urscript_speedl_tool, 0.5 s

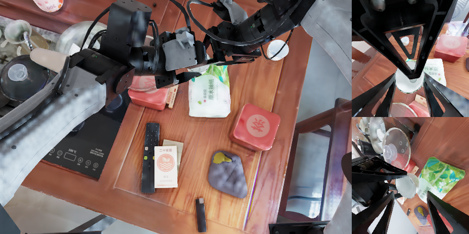R 84 467 248, -59 80 -7, 76 58 28, 66. L 48 479 249, 81 53 26, 16 24 -96, 54. Camera 626, 2 97 25, 100 -2 0

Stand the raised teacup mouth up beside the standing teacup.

speedl(in_tool([0.001, -0.007, 0.053, 0.01, 0.04, 0.01]), a=5) # right
rq_move(84) # right
speedl(in_tool([-0.001, 0.001, 0.000, 0.00, 0.00, 0.00]), a=5) # left
rq_move(127) # left
